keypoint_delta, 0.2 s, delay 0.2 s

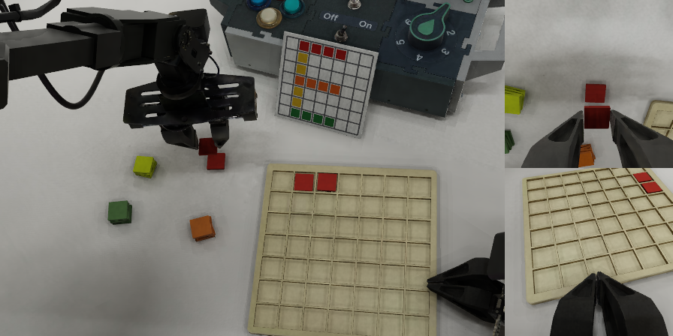R 110 711 183, -79 54 29, 35 1 94, 0. L -156 670 367, 0 100 0, 100 0 -1, 22. Camera 729, -13 89 43, 99 14 0

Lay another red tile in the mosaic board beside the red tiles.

R500502500501502500501502500 L501497500493500502508500502
